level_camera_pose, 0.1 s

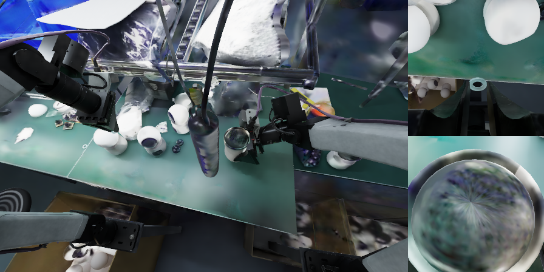R 57 493 239, -93 38 1, 4 5 100, 82. L -324 365 266, 4 96 28, 99 0 -14, 19. Camera 695, -9 86 51, 99 11 0
R514623310407538501504505600082 L419591317504596528599500486019

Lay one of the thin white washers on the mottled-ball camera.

R503622309407534491492503600040 L427591318508595529597500475007
